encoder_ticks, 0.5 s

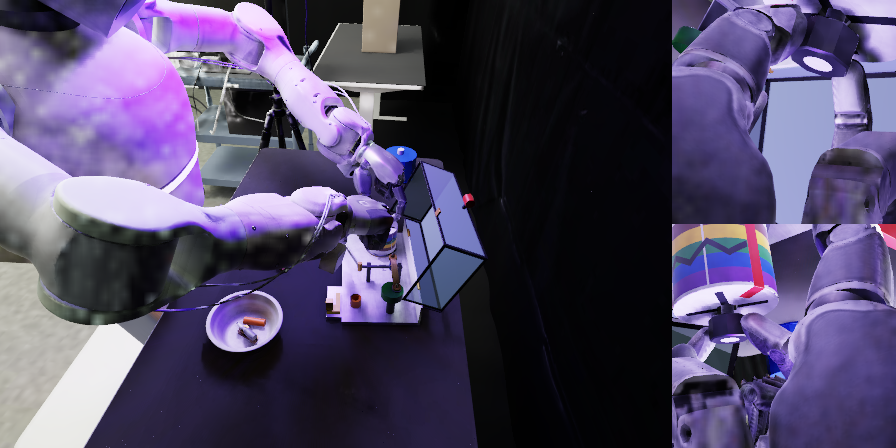R joints 86 -21 -22 80 -93 -11 -16, 495 80 101, 12 35 -93, -90 -35 -25, 84, tips -61 -45 195, -60 -148 201, -27 -77 97, -7 -80 92, 12 -87 82. L joints 78 -50 -11 82 -79 -8 -7, 527 156 93, 5 -48 -88, 99 12 -1, 20, tips -46 77 188, -44 112 194, -27 81 97, -7 82 90, 12 88 79. Camera 516 -567 653, -10 77 -63, 99 13 0
3025,1809,1803,2953,987,1922,1866,84,-61,-45,195,-60,-148,201,-27,-77,97,-7,-80,92,12,-87,82,2940,1482,1923,2984,1145,1953,1965,20,-46,77,188,-44,112,194,-27,81,97,-7,82,90,12,88,79

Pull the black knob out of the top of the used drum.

3025,1809,1803,2953,987,1922,1866,86,-60,-46,195,-60,-147,201,-27,-77,97,-7,-80,92,12,-87,82,2972,1406,1919,3094,1120,1986,1989,5,-46,76,188,-44,112,194,-27,81,97,-7,82,90,12,88,79
